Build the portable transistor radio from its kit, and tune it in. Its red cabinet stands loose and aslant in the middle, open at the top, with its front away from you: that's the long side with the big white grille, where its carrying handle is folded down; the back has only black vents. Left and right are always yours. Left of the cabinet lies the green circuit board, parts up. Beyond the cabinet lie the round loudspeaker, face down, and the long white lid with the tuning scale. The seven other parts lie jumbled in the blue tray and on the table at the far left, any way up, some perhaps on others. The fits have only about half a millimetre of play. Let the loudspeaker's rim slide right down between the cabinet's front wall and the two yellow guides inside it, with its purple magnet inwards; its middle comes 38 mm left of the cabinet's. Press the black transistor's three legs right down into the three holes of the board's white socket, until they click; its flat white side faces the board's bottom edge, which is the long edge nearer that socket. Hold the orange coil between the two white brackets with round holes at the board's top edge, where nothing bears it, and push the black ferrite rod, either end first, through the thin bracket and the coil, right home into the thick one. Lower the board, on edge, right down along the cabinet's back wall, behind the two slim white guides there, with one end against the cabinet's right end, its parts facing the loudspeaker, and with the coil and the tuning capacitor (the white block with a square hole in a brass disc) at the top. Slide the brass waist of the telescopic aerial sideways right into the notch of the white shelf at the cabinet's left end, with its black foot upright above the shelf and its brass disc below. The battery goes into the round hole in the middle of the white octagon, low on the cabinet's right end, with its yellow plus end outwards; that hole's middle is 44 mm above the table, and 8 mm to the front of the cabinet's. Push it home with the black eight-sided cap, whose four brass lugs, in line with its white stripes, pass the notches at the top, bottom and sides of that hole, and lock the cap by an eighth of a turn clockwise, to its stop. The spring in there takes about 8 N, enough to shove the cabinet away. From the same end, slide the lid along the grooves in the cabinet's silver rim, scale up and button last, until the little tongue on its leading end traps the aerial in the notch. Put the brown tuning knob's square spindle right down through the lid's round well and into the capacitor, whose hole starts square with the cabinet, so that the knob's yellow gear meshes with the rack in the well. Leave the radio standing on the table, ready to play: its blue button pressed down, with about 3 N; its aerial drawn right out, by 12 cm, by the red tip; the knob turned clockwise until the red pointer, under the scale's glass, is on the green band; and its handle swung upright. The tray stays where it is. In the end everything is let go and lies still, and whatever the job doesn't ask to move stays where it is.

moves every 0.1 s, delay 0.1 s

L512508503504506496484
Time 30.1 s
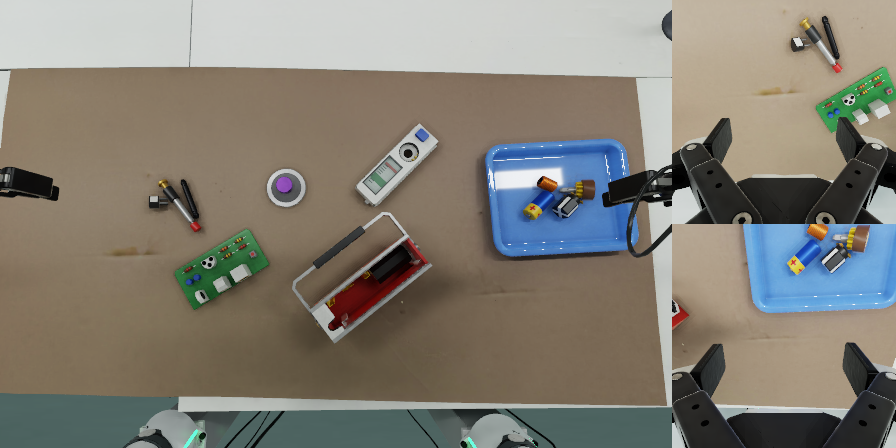C584 R604636275498600494600502500087e596582161 L378638279500600498600500496088e386583161

L524517507508511491484
L535525509511516487486
L541528505512519485500
L543527501513520485500
L544524498514520484500
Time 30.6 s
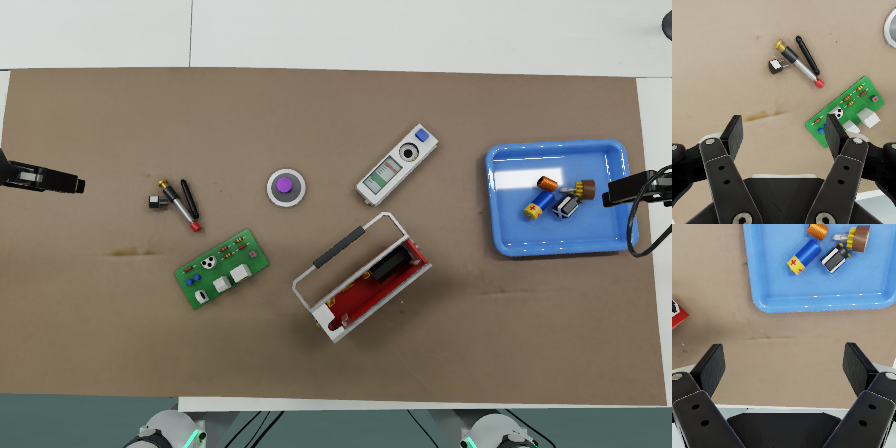C584 R604636275498600494600502500087e596582161 L386646285511599507598491481072e386583161

L544523497515520484500
L543522497515519484500
L542523497515519484500
L542522498515519484500
L541522499515519484500
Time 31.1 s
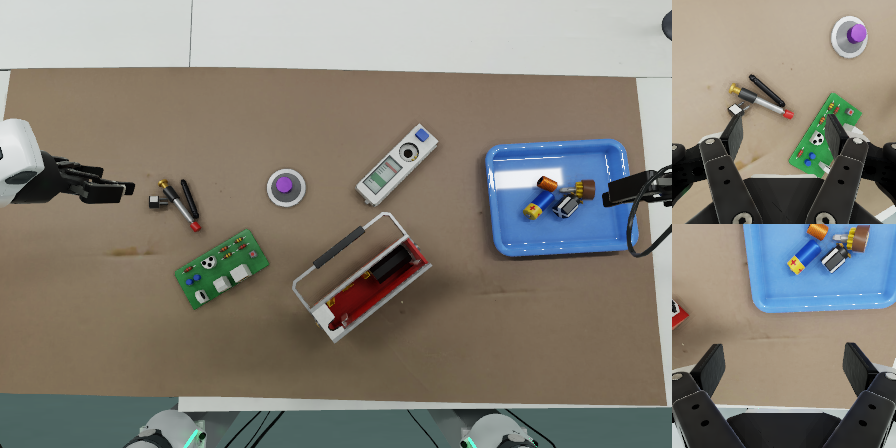C584 R604636275498600494600502500087e596582161 L402657288532593517587478455072e386582158

L540522500515519484500
L540522502514519485500
L539524505514519485500
L539525509514519485500
L539527512515518486500
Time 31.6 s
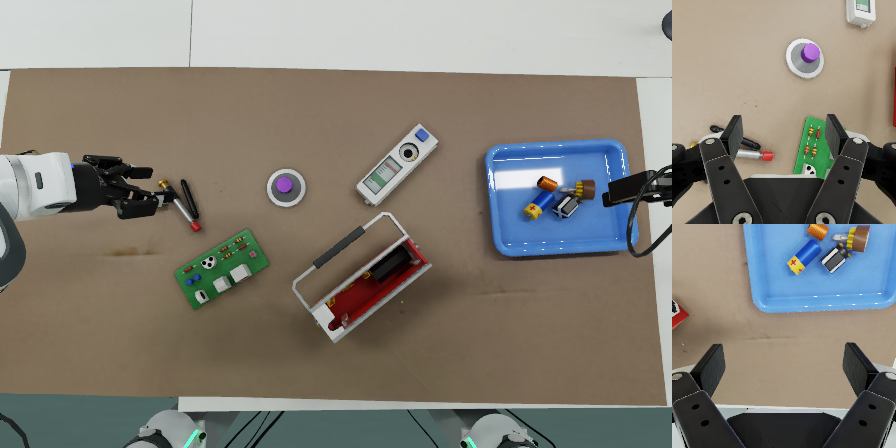C584 R604636275498600494600502500087e596582161 L417665289555581520567472431072e386583160

L539528513515518486500
L539528514515518486500
L539527513514518486500
L539525513514519485500
L540522515514519485500
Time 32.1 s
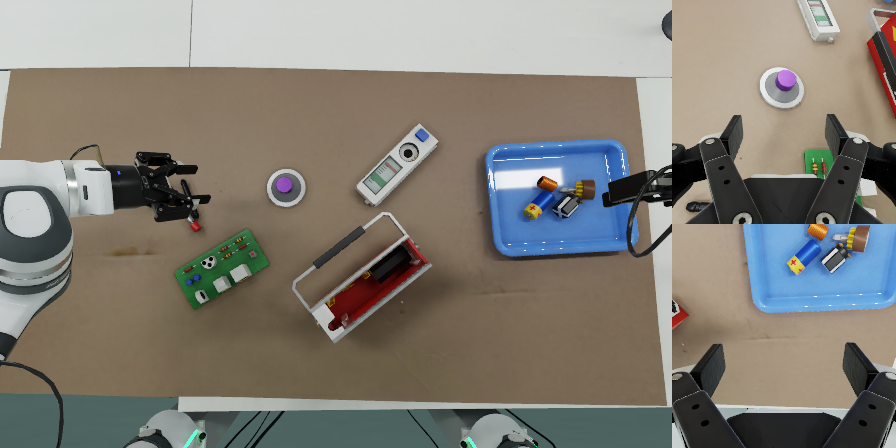C584 R604636275498600494600502500087e596582161 L432677292573566518544475414072e389586171

L541522517514519485500
L541522518514519485500
L541523519515519484500
L538521519514518485500
L532519518513516486500
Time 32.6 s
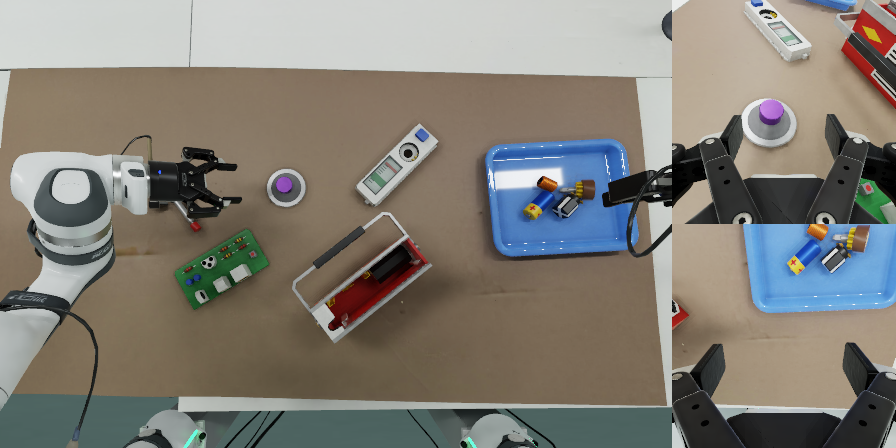C584 R604636275498600494600502500087e596582161 L447687294587550507517484403072e393593185

L527514517511513488500
L518507514508508490500
L515503513507507491500
L513500511506506492500
L512499509506506493500
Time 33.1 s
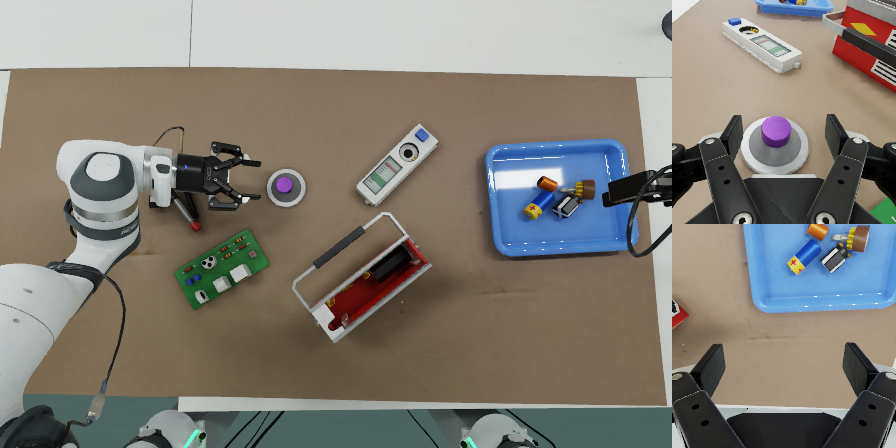C584 R604636275498600494600502500087e596582161 L455694297592540498501492400072e395602197

L512500509506505493500
L511501508505504493500
L511501508505504493500
L510501508505504493500
L509500508505504493500
